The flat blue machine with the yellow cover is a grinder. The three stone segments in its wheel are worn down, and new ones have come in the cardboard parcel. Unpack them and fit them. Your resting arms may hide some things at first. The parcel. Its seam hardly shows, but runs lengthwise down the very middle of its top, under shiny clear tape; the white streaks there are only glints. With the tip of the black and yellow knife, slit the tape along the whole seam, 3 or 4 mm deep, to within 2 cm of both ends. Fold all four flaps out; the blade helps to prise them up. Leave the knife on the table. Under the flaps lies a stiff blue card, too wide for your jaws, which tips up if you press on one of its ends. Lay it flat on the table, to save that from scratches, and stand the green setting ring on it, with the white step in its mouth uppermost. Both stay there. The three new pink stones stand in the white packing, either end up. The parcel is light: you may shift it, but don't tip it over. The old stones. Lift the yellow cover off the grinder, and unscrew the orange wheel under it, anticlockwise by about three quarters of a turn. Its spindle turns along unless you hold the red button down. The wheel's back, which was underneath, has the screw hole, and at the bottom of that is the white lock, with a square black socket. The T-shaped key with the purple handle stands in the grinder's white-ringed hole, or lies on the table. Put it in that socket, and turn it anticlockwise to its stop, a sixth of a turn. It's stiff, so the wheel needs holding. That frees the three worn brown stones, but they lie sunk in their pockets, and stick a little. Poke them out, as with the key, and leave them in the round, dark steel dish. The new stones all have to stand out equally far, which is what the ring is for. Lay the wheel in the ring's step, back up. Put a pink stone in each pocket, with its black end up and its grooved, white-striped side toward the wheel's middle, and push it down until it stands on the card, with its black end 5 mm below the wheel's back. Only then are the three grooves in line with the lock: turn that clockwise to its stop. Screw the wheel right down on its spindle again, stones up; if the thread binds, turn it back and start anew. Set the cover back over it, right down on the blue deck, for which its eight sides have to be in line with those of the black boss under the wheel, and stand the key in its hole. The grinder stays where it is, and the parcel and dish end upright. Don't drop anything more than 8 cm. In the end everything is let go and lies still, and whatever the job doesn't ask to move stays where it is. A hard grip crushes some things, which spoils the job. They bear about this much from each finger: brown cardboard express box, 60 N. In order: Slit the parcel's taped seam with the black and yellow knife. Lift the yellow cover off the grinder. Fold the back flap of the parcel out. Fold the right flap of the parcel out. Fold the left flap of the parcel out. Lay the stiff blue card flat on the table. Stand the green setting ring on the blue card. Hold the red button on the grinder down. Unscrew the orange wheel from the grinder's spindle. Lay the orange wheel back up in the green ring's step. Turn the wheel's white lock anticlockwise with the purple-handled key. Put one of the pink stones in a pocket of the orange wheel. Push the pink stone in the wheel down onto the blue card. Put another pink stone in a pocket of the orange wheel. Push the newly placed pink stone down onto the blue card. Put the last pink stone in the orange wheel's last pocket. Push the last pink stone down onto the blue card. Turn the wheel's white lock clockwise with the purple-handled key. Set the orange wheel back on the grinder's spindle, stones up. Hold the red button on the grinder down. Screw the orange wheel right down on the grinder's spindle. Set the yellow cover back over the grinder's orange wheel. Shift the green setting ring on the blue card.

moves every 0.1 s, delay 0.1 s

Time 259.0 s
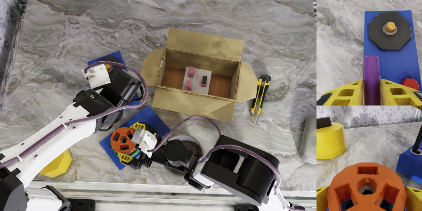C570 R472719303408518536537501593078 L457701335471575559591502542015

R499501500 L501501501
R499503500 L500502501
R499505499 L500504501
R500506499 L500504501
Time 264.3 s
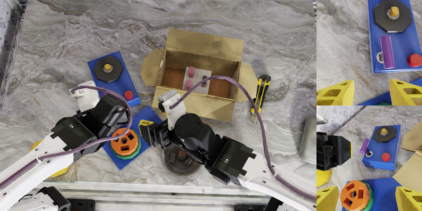C570 R494684313435548559575531558059 L454701323482575564593493535036

R512514538482525482491
R517514535482523482487
R521513532482523481492
R529513527481522481488
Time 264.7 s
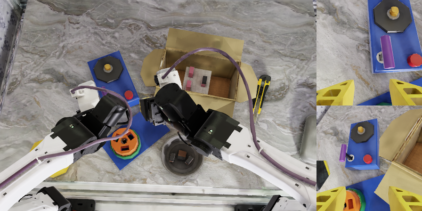C570 R495684324454566560589530535043 L454701323482575564593493535036

R533514523480521480492
R541515521479520481493
R546515519479520481500
R550514517478519482500
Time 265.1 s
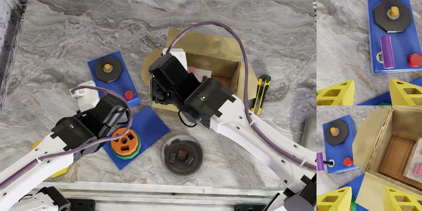C570 R503683333473581553596523513032 L454701323482575564593493535036

R549513515478517484500
R538514508481513487500
R535514508482512489500
R532513510483511491500
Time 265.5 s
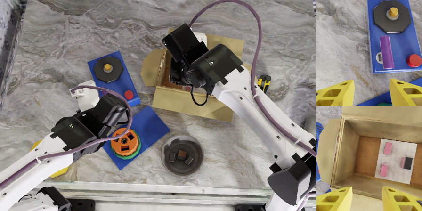C570 R517683340490590542599514493031 L454700323482574564593492535036

R528511513485510493500
R524521510486508493500
R516529503487505492500
R509531499489503493500
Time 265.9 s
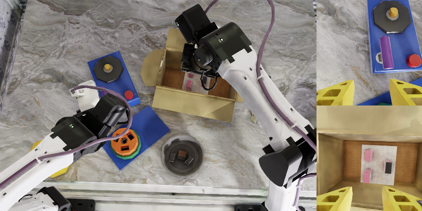C570 R525683345496594534598510482031 L454700323482574564593492535036

R504529499491502494500
R504526499492502495500
R504527499492502494500
R504530498492502494500
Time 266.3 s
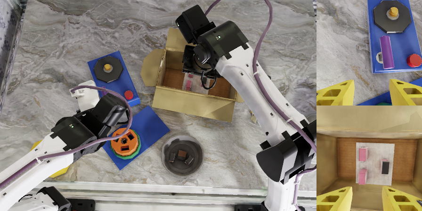C570 R526687345498595530598508481031 L454701323482575564593493535036

R504531498492502494500
R504530497492501494500
R503529499493501494500
R503527500494501494500
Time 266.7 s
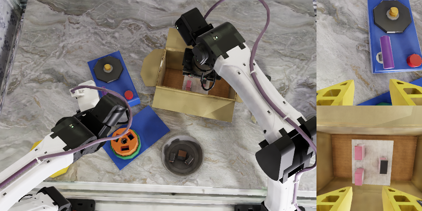C570 R527690344500597526598506480031 L454701323482575564593493535036

R502525500495501495500
R502522501495501495500
R501519502496501496500
R500517503497501496500
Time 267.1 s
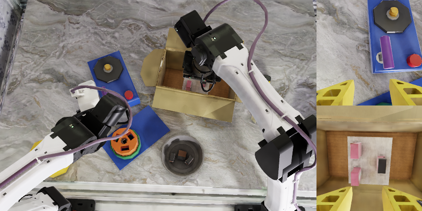C570 R527692343501597524598504480031 L454701323482575564593493535036

R500517503497501496500
R501515503497501497500
R501509503
R501501502
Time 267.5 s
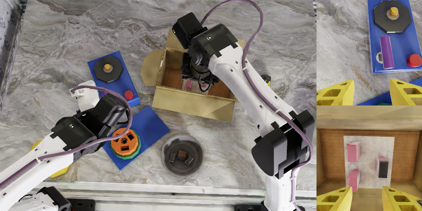C570 R527697344503598520598501480031 L454701323482575564593493535036

R501497502
R501497502
R501497502
R501497502
R501497501
R501498501
R502499501
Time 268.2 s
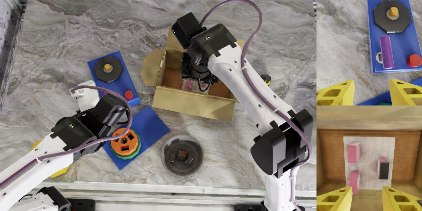C570 R527697344503598520598501480031 L454701323482575564593493535036

hold
R496500499502500499500
R492501498
R489502497502500499500
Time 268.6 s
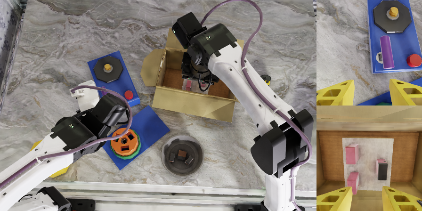C570 R527697344504598521598500479031 L454701323482575564593493535036

R487503496
R484503495502499499500
R483504496
R483504497502500500500
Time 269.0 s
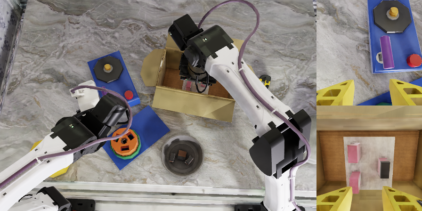C570 R526697344506597522597499478031 L454701323482575564593493535036

R486503498
R489502498
R491501499
R492501500
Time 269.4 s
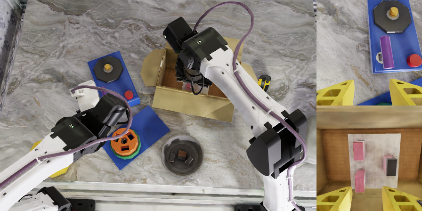C570 R524698343507597522597499477031 L454701323482575564593493535036

R492501500
R492502499
R495501500
R498501500
